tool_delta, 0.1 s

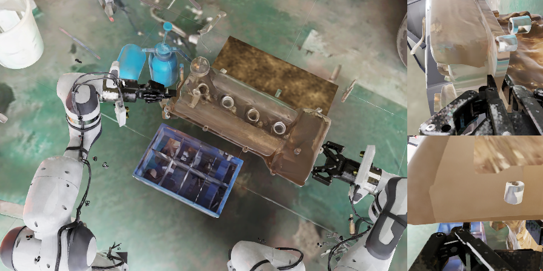R 420 1001 338, -87 19 46, 47 0 88, 71. L -29 962 521, 99 16 4, -16 98 7, 15. Camera 1534, 7 93 36, 100 -8 0

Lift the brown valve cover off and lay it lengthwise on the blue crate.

R506455529500502499501 L528517454500500501485
